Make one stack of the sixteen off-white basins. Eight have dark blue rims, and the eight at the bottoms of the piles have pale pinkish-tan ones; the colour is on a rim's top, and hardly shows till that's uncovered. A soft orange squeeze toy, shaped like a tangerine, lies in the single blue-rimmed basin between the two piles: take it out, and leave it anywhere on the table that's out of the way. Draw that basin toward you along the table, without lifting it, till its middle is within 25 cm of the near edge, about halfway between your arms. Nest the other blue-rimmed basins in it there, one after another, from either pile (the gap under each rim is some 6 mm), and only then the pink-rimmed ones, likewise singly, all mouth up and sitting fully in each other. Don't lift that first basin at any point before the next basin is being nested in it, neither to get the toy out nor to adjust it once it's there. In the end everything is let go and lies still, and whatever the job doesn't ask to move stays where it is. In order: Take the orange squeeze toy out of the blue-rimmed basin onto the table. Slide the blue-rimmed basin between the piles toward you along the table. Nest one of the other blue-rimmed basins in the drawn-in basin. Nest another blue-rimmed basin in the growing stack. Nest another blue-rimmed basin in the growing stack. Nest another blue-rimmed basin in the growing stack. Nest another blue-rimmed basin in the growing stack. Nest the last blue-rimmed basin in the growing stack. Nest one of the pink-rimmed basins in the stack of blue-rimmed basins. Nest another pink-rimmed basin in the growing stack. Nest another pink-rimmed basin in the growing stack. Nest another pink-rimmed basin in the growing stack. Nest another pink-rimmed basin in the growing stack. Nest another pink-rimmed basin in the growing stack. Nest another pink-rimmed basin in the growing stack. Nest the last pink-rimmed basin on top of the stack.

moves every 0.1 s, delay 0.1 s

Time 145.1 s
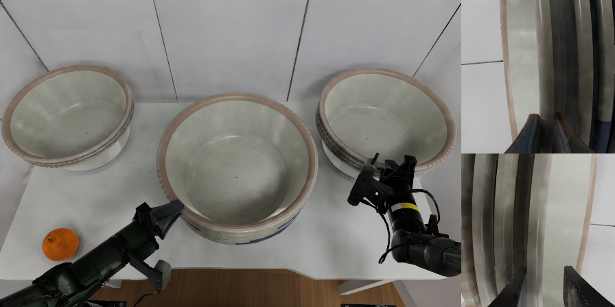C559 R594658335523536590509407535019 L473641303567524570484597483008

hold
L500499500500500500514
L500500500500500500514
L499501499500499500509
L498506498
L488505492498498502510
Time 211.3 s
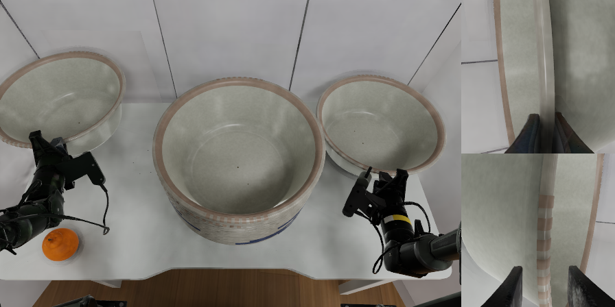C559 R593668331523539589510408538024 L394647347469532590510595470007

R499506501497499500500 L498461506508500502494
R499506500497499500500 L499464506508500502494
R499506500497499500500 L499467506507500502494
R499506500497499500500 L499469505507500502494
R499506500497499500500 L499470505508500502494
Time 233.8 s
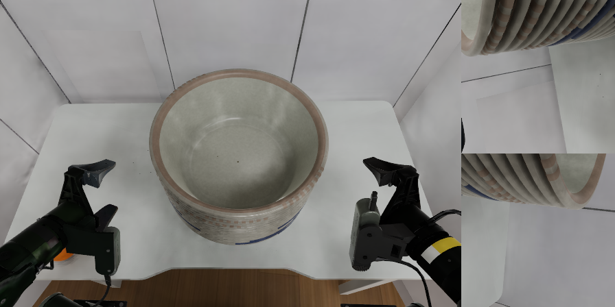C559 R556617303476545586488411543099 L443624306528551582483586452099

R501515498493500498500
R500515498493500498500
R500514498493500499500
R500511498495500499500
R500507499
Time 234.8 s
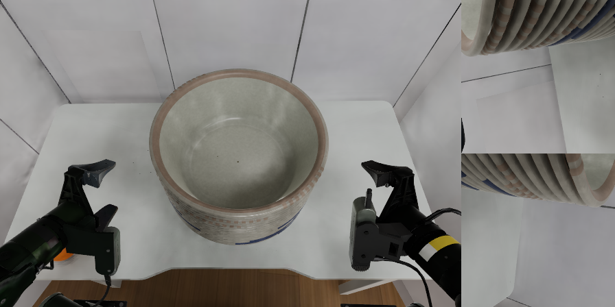C559 R557620303478550584487413548099 L443624306528551582483586452099

hold
hold
hold
hold
hold
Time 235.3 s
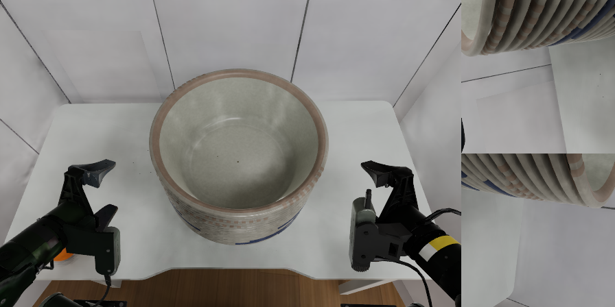C559 R557621303478550583486414548099 L443624306528551582483586453099

hold
hold
hold
hold
hold
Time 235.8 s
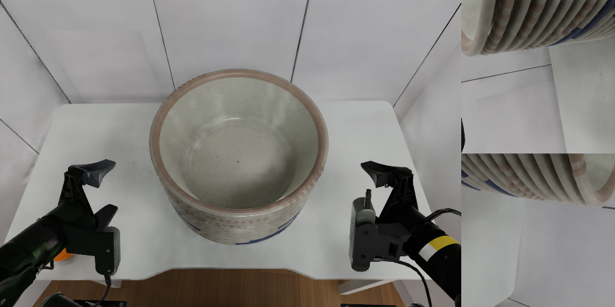C559 R557621303478550583486414548099 L443624306528551582483586453099

done
